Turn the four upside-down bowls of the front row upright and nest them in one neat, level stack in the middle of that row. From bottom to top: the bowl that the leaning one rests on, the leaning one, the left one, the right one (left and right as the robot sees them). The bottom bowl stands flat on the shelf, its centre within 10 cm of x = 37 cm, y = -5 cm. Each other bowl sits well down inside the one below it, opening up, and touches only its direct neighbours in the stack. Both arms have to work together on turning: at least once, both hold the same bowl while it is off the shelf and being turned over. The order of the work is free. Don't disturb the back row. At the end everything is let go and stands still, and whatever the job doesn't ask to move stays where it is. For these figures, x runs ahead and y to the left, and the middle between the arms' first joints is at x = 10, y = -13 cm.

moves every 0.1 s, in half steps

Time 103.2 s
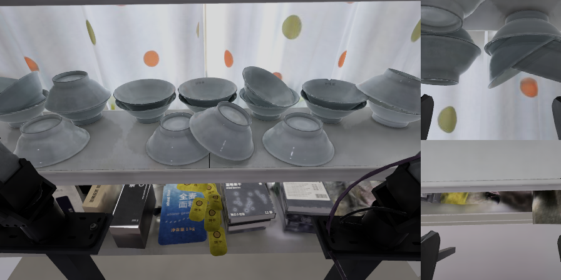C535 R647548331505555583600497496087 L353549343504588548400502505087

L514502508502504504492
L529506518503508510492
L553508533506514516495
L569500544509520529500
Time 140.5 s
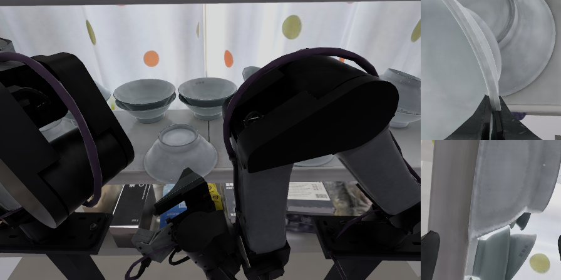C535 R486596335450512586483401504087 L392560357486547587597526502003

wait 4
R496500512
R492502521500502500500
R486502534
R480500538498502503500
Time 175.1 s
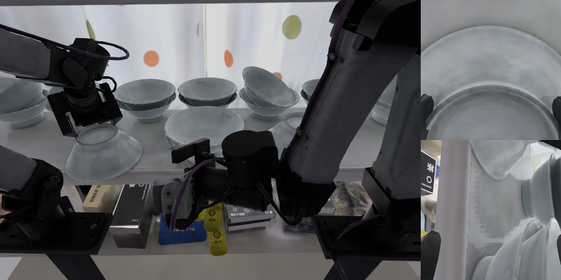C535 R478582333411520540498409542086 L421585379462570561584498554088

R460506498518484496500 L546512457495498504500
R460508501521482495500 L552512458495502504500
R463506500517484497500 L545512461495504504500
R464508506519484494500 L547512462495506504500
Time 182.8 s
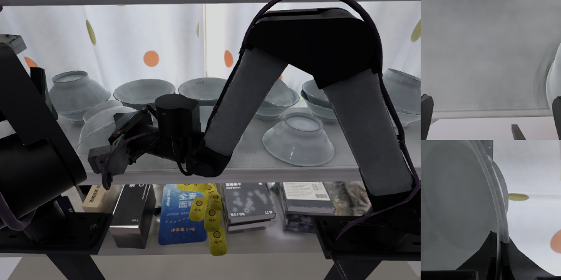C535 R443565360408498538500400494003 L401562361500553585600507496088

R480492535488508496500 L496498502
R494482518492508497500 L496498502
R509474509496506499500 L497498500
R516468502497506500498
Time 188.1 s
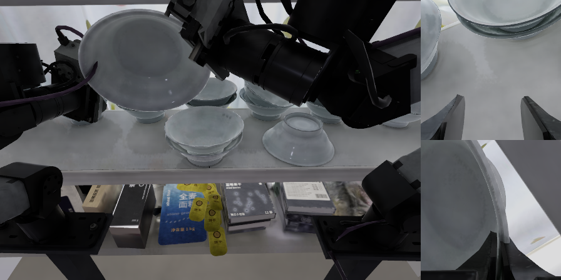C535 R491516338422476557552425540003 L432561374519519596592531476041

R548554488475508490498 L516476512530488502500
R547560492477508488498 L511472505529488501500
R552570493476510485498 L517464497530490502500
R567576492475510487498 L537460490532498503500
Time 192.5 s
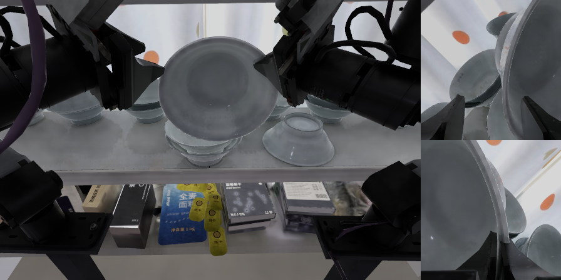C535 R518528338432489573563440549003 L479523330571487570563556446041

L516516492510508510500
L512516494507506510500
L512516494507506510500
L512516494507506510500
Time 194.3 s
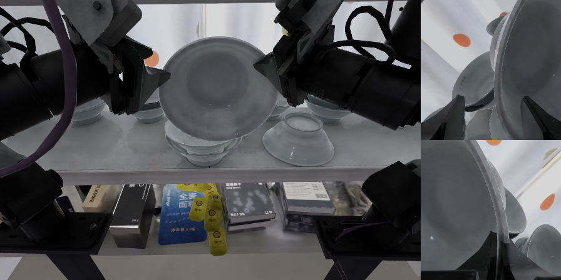C535 R518528338432489573563440549003 L481525332571487569561561449041

L532522538500500497500
L531516522
L532516510500508500500
L530512507498510499500
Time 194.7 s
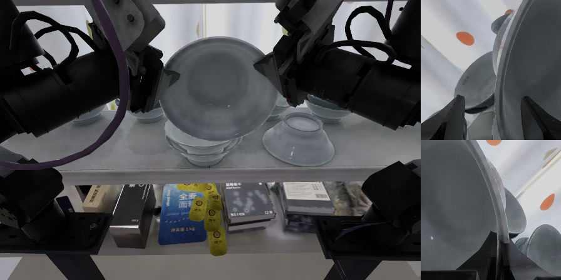C535 R518528338432489573563440549003 L484528337570487570562561450041

L521508505498508499500
L514506500498506499500
L512504494498506499460
L508502496497504498460
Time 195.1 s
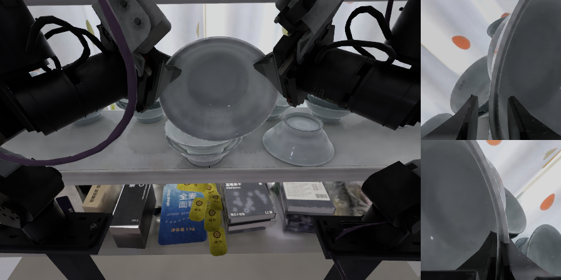C535 R518528338432489573563440550003 L486528338572487568560561448014

L507502497497502498479
L502502501497498500495
L500502500499498502495
L500502500500498503495
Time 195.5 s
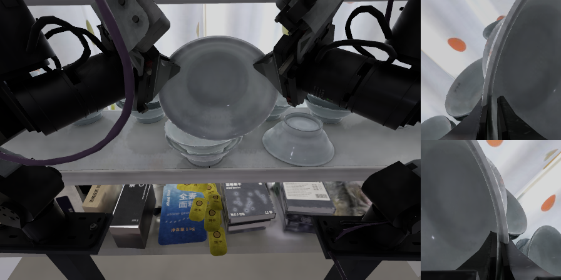C535 R518528338432489573563440550003 L486528338572487568561559447007

R500500503494502498498 L500500503494498501495
R501498506490502497498 L501500506489498502495
R502494511478502499498 L502496511479498502495
R503486517470502501498 L501490516470500503495
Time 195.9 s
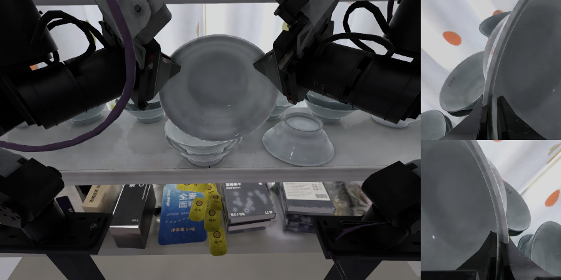C535 R518527339433493574563443552003 L487527339571490570562555444006

R503490520460500501498 L500492517464500506495
R502498518456500500498 L498502516460502508495
R500508510464498499498 L500512507469504510496
R501514506464498499498 L501518506469506510496
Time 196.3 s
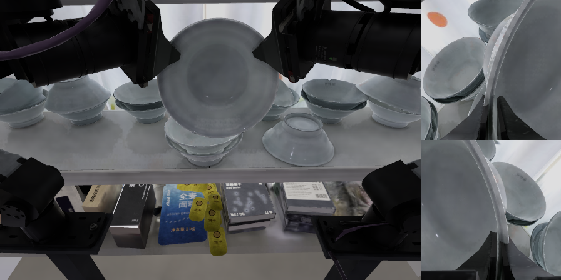C535 R518525342433504574564453561003 L486525342570502571564543436006

R503514507462498498498 L501518506469506510496
R503508510464500499498 L500512507471506509496
R500508507466498500498 L501510506471506509496
R501510506466498500498 L499514504471506509496
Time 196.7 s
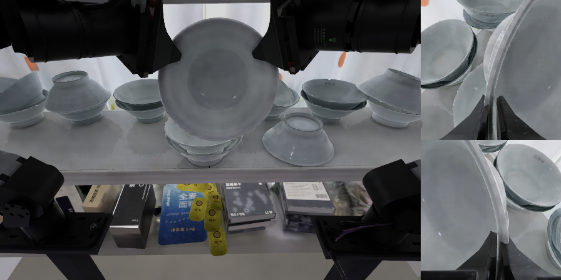C535 R518525345433516572564463567003 L487525345570513570564533430006

R502508501474498499498 L500510500481506509496
R501506496482498497498 L499508494490506507496
R500506493488500499498 L499508492497508508496
R503502495493500500498 L499504494500508507496
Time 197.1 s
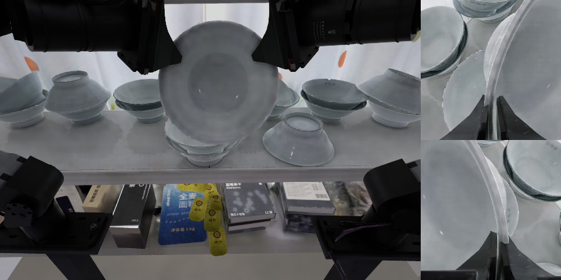C535 R518527345433522571564469570003 L487527345570519569564527428006

R502498497 L499500494501506508496
R502496497 L499498494504506508496
R503494500 L499498494503506507496
R503496500 L498500499504504505496
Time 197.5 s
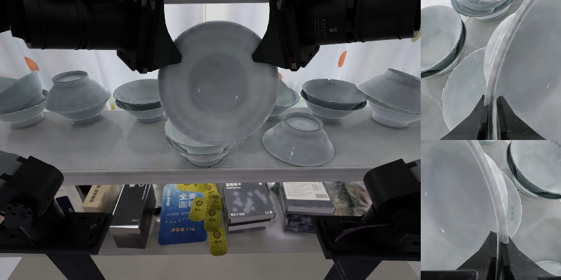C535 R518527344432523570563470571003 L487526345571520568563527427006

L498500499504504505496
L500502497504504505496
L500502497504504505496
R502498501502502501514 L500500497504504505496
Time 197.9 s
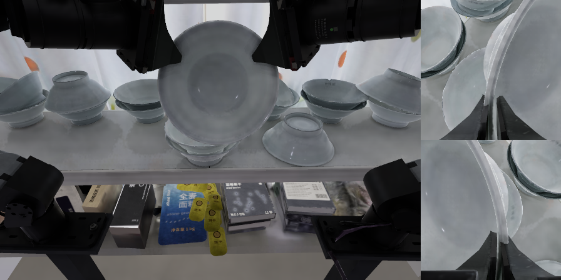C535 R518527344432524569563470572003 L487526345571520568562529427006

R502498501500502500509
R502498504502502501507
R504496505 L502496501
R504496505 L503494500497498493496
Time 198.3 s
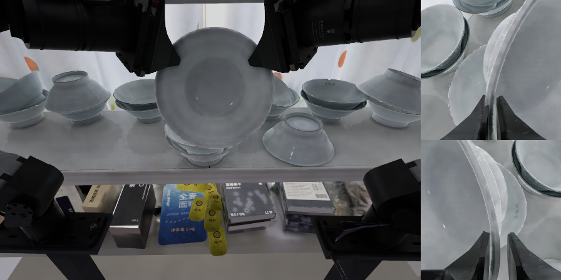C535 R517528344432525569562471573013 L486527345571522567559533427006

R504496505 L503494500496498492496
R512486494 L503494500496498492496
R520476482 L502494501497498493496
R532458469503506502500 L501498498493494490496
R542452459500508503500 L500502500489490487496
R542466469498512506500 L497510500482480480496
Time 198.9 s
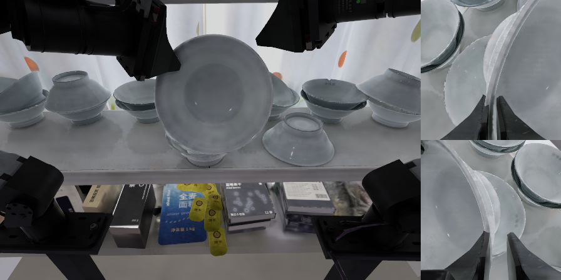C535 R519516338429517568563473573012 L486530344571526566557533425006

R534490480493514507500 L497508498476474468496
R525508493488518513540 L497506498471464455496
R513508492485516521540 L492504504467454447496
R511502495483518530533 L490506507465448443496
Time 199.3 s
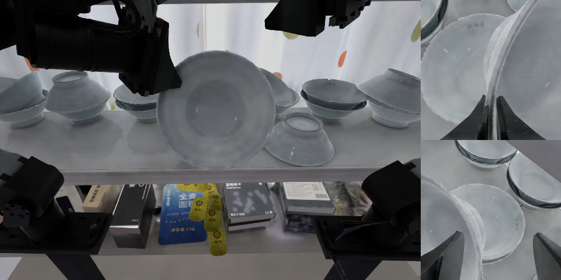C535 R524510336433510573572485568053 L486536341567530568565519427006

R511496498480518538509 L489506509466446441496
R511500505479522539505 L490510510466446441496
R509510509479522539500 L489512512467446440496
R508522513480524538500 L490510515465446438496
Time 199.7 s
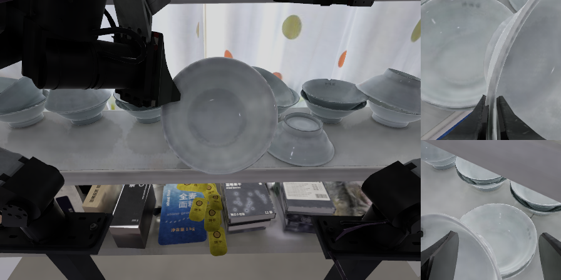C535 R528505338441501581581510558059 L485542340559532574579496438006

R507532515480524535500 L488510516467446437496
R510538517480526535500 L490508517468446438496
R513542519482526536500 L492510519468446438496
R517552524483528534500 L490508520470446439496
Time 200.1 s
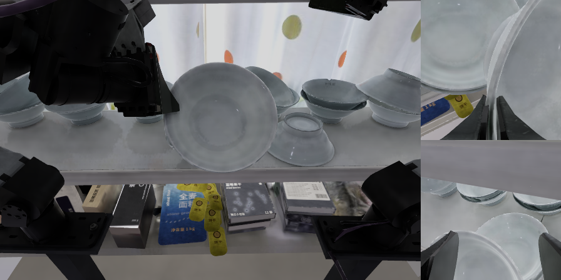C535 R531505341454497589583533544059 L484548339551536578586472456006

R520558527484530536500 L491506523470446439496
R519564528486528534500 L491502526471446440496
R517570527487526535500 L491500530470446442496
R518578530486526537500 L490496535472444443496
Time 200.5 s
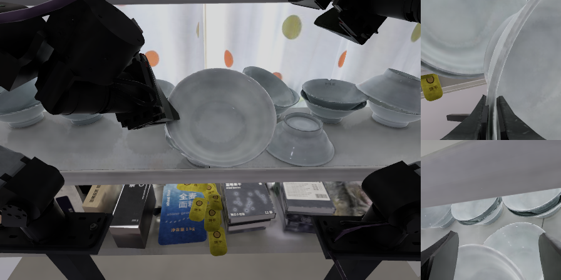C535 R537511347472496596580554526059 L482553339544543579585452479006

R517584532488524538500 L489492539471444445496
R513594534488520538500 L493486537470446446496
R510602534488516541500 L498480538468448448496
R497584522490506527500 L505468531479458453496
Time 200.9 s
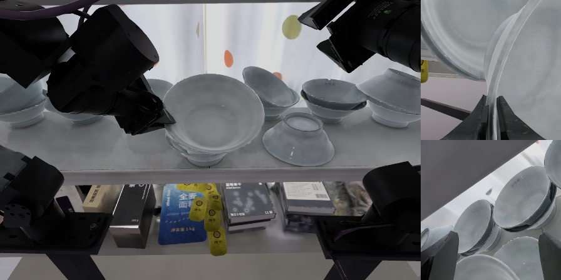C535 R545520353492496600568573508059 L480557343532552579581441506006

R485588521489496526500 L507464532481460457496
R477596525489488526500 L506464533479462460496
R477606525486486520500 L505464538481462464496
R467618526480478518500 L503466541480460469496
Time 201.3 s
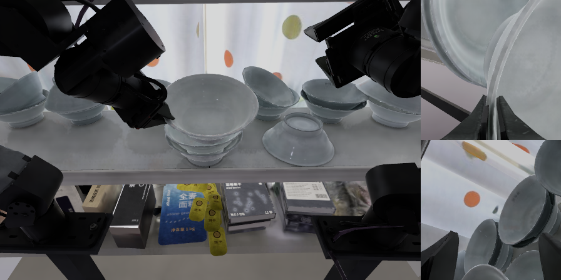C535 R549527358501497600553585502059 L479557346525561575573437526006

R454624526476468520500 L503470544479460475496
R455620522473466513500 L504470540483464478496
R450624516467458511500 L501474547480462486496
R443618508465450512500 L500478549479464492496
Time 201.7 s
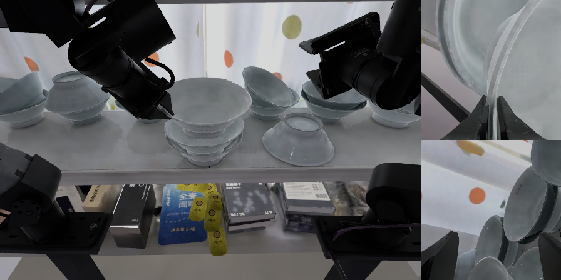C535 R549535364497501600542591500059 L478557350515572568568443545006

R444610502467454508500 L499478546484468491496
R443612494461450507500 L502478531495478489496
R439608489458446507500 L504478518504486488496
R449604488460454504500 L508474520509486487496
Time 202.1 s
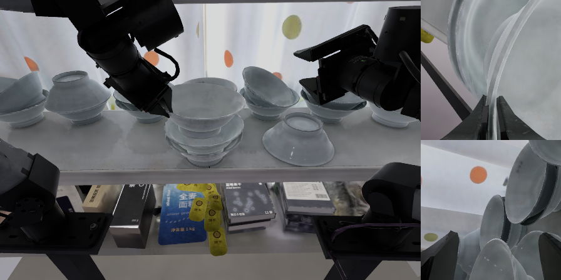C535 R549540367486507599536593498059 L476558351509578562566449555006

R450608481454450502500 L510470524512486487496
R445606473453446501500 L510468527513486485496
R454600472453450501500 L509472526514488488496
R455586463456450503500 L505478523513490492496
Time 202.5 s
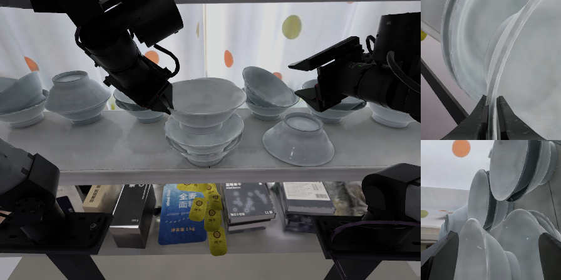C535 R547548368473520594537593491059 L477556352509577563563446557006

R455570456458450504500 L505482521512492494496
R461556455462452505500 L507486517509496494496
R462546453466456503500 L507490510506498495496
R463544452469458502500 L505496506
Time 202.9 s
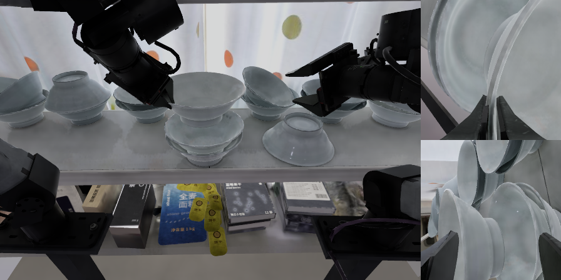C535 R546551366462530588537592485059 L477554355509574566560442556006

R465542456473466503500
R472540463476472503500
R474538467479478502500
R478536472482482502500 L498502496
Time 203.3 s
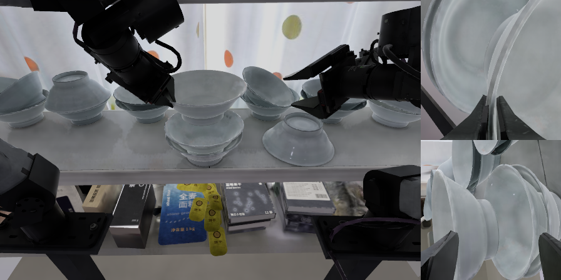C535 R544552364456533584539591485059 L478554355510574567559441556006

R480532473483484503500 L498502496
R481532474483484503500 L498502496
R482530477483486503500 L498502496
R487524483488490503500 L498504496
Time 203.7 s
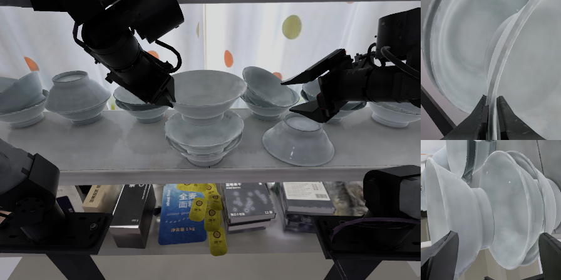C535 R543554362452536580539590482059 L478554355510574567559441556006

R493516490492494501500 L498502496
R496510495 L498502496
R498508499 L497502498
R500506500 L497502498
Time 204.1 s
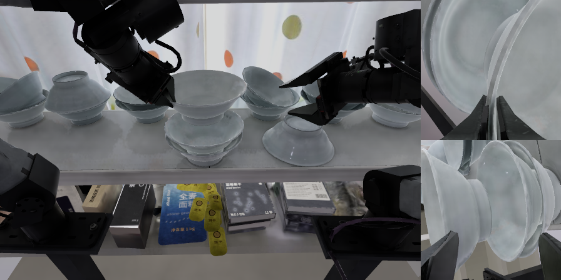C535 R542555361450538578539590481059 L478554355510574567559441556006

R502506501 L498502496
R502506501 L498502496
R502506501 L497502498
R502506501 L497502498
R502506501 L497502498
R502504501 L497502498
L497502498
L498502499
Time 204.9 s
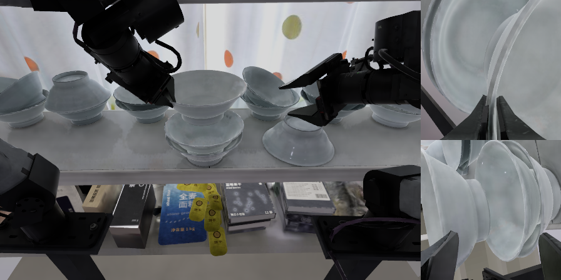C535 R542556360450538578539590480059 L478554355510574567559442556006

hold
L498502499
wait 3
L499516502
L498528506
L499550509
L506562516499500494496
L514542515501500491496
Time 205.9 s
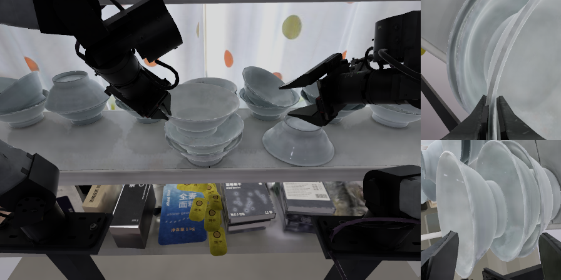C535 R542556360450538578539590480059 L474563355506575565562446557006

L522534513502500487496
L528526513504500483496
L525530510503500485496
L520520510502500487496
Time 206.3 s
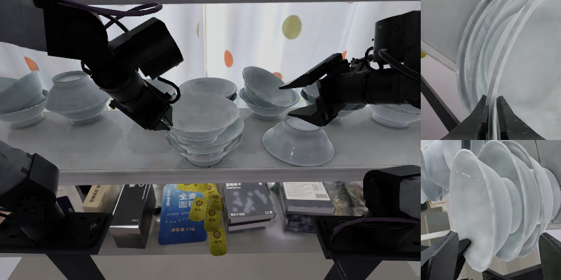C535 R542556360450538578539590480059 L475569355507575566562445556006

L520514510502500487496
L522512511504500488496
L519516508503500490496
L517516507501500491496
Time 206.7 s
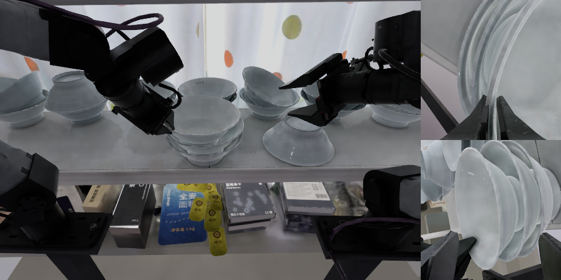C535 R542556360450538578539590480059 L476571356508574566561443556006

L515512506501500491496
L513514507500500493496
L511518505
L511520505
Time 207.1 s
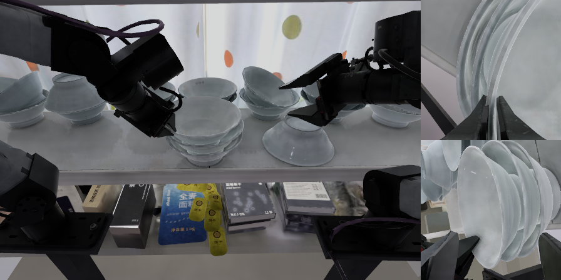C535 R542556360450538578539590480059 L476573356510574567560442555006

L509518504
L508514503
L506512502
L506512502
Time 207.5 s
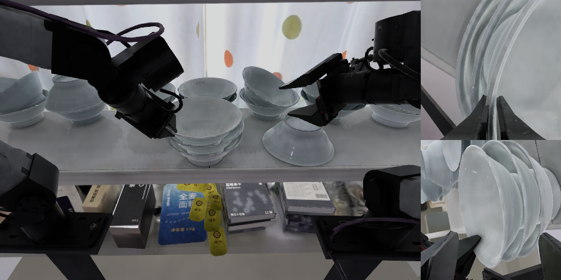C535 R542556360450538578539590480059 L477573356510573567559441555006

L506512502
L506512502
L506510502
L504508501
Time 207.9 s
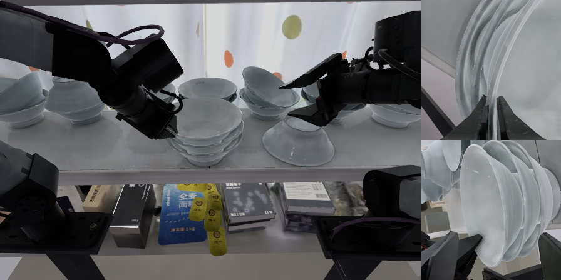C535 R542556360450538578539590480059 L477574356511574567559441555006

L503506502
L502506501
hold
hold
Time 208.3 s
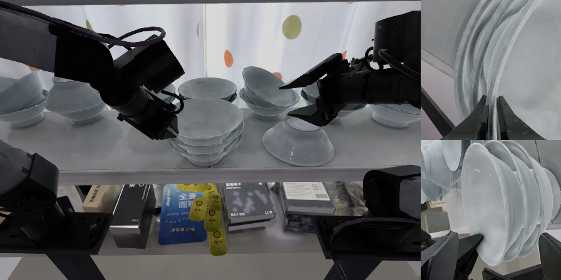C535 R542556360450538578539590480059 L478574357511574567558441556006

hold
hold
R501502498503500495528 L498502499499500502514
R503504500504500491528 L498502499499500502509
R507508497506502477517 L490488490500500503507
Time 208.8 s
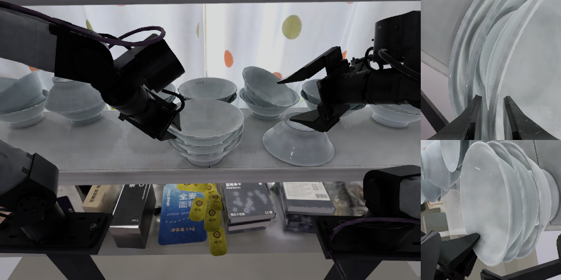C535 R542556361451539578540589481086 L478574357512573567557440555015

R512512497509504467500 L477478484
R515516493510504455500 L468458470499502504500
R521514495510506448500 L459436461
R530506497511506444500 L473436449504510498500
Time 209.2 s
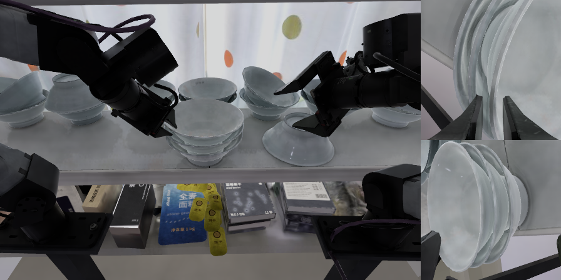C535 R542561360458545579557580484086 L477569354515573567557438554015

R536498501512506442500 L485450445505514496500
R542496503513506443500 L505476437511522495540
R542500503512506442500 L524488436514526490540
R536498501510506455500 L519496452513518492540
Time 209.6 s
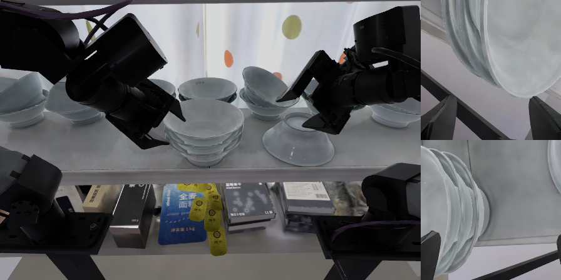C535 R546563360471550582576564488086 L480565343529569566561433543057

R533492502509506460500 L533504467517512487535
R535490503510506463500 L553502474521510481528
R530488502511504461500 L567508469523512477511
R532490503512504459500 L577512474526508477500
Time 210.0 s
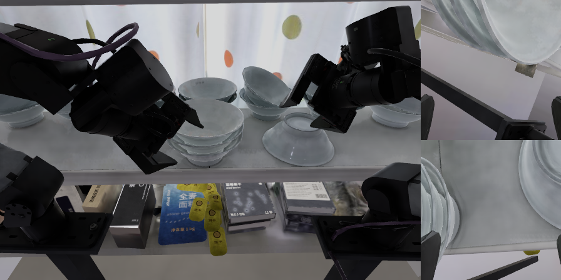C535 R550565360480551584586550489086 L488568337539562568561427531087

R531492505510504458500 L583510480527502473500
R533492506512506459500 L579506485525500471500
R533498512510506458500 L581504487525496469500
R536502516510506455500 L583504488524492466500
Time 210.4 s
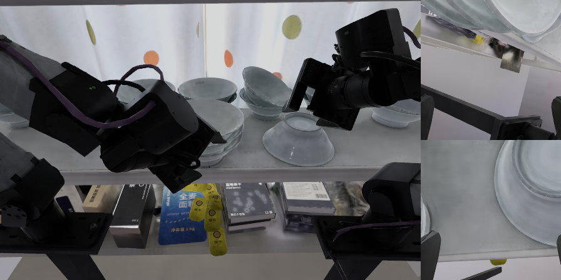C535 R553566361490551586594534491086 L500574334546550573556419520087

R534504517509506460500 L575502487522492469500
R532510530503504461500 L574504489522488469500
R534516542501504461500 L576502490522486466500
R530520544497502463500 L571504490520486468500
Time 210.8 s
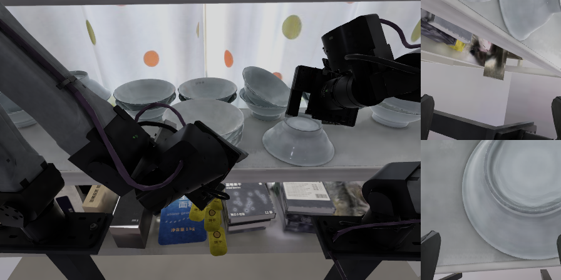C535 R557569365501553585598515490086 L511582332548539579549414513087

R533518558490500469500 L577498491520484465500
R530512565485496477500 L586488493519484460500
R522506570483492483500 L586488493518484461500
R496482554493486495500 L556482494514488470500
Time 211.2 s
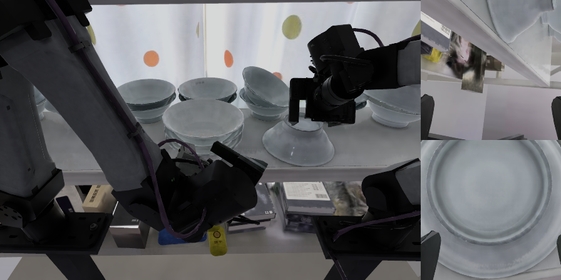C535 R565578372513565575599497485086 L522587331547526584537408508087

R483472547498482503500 L545478495511490474500
R485468546498484506500 L542482496509490477500
R489474546494488505500 L542496496510492483500
R489480539492488504500 L535502496509492487500
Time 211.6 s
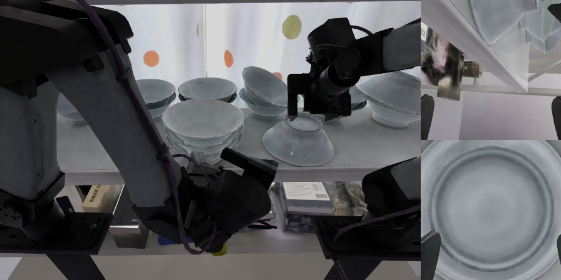C535 R565578378510568572599497489086 L528587332546519587527404506087

R488480531495488504500 L528498495507494490500
R488480523497490505500 L525494496506494492500
R490482520495490504500 L522496496506494492500
R490484520495492504500 L518502498506494495500
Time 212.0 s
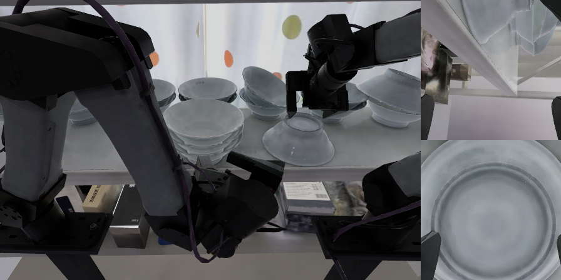C535 R565577381508571570600497491086 L532588332545515588522403505087

R492484519493492503500 L516508499505496496500
R494488515492492504500 L518506498505496496500
R493488510493494503500 L514500498504496498500
R492488504495494504500 L512498497
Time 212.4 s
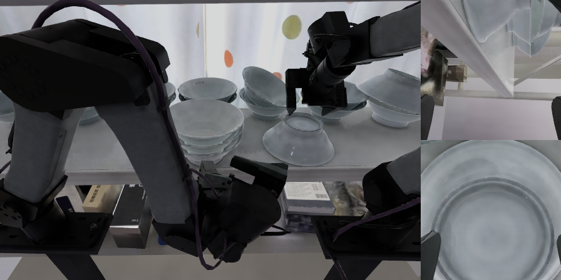C535 R565577384507572569600498492086 L534589331545513589519402505087

R490488500496494502500 L505498496
R491488499496494502500 L505500496
R493486500 L502502497
R493486500 L503502495
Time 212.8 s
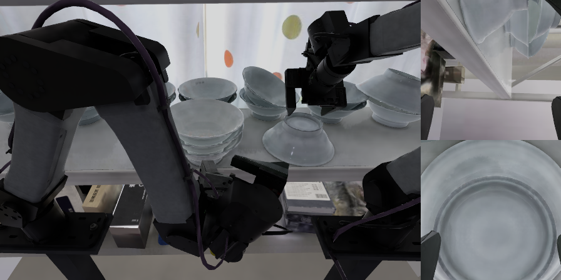C535 R565577384506573569600498494086 L534588332544512589518402505087

R494488501 L502504497
R497496498 L501506498
R498502496 L500506497
R500502497 L500504497
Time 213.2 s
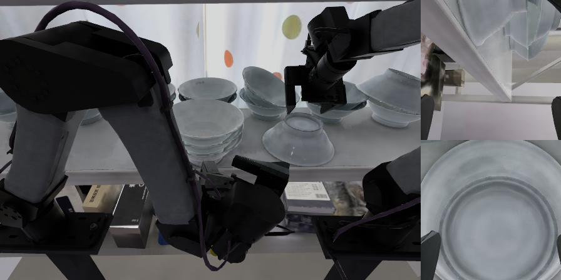C535 R564576384504574568600499495086 L534588332543512590519402504087

L500504497
L500502497
L500502497
hold
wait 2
